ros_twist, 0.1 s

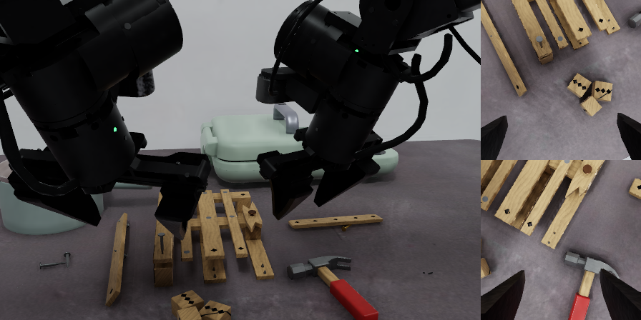R 247 -76 106, 38 23 -90, 50 -87 -1, 63. L 176 103 128, 46 -22 -86, -42 -91 0, 88. Camera -227 59 315, 94 -13 -30, -13 -99 0

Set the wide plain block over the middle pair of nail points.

right_twist: {linear: {x: -0.035, y: 0.101, z: -0.038}, angular: {x: -0.06, y: 0.12, z: -0.04}}
right_gripper: {position: 0.053}
left_twist: {linear: {x: -0.044, y: 0.128, z: 0.023}, angular: {x: 0.00, y: 0.00, z: 0.00}}
left_gripper: {position: 0.088}
